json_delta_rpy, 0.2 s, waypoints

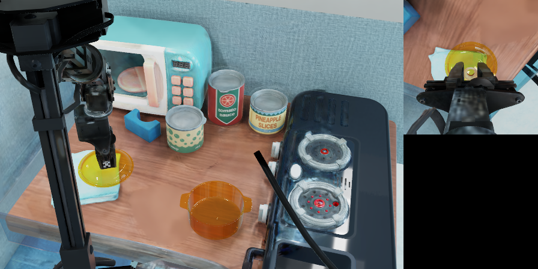R 272 126 71, 0 2 -100, -86 -52 -1, 22. Camera -206 -194 626, 70 24 -68, 32 -95 0

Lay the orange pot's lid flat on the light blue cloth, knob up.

{"arm": {"position": {"x": -2.2, "y": 43.6, "z": -20.0}, "rotation": {"roll": -0.4, "pitch": 0.1, "yaw": 1.9}, "grip": 0.00}}
